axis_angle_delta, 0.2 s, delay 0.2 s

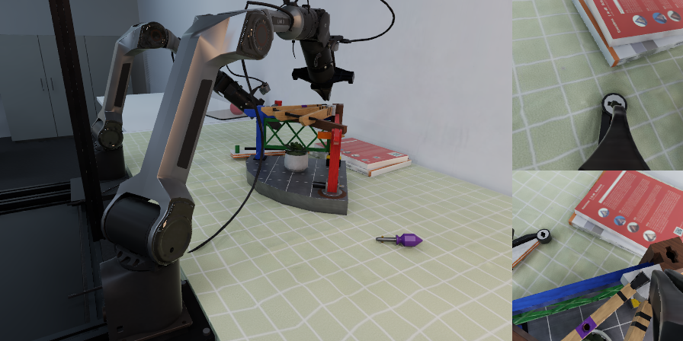R 503 18 224, 57 41 -71, 58 -82 -1, 0. L 497 256 99, 69 -41 -59, -37 -91 20, 43. Camera -46 -676 337, 42 84 -34, 89 -45 0

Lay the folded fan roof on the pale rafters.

right position: 0.0 0.0 0.0
left position: 0.5 0.2 -3.0; rotation: 0.66 0.04 -0.75 4.5; gripper: 4.4
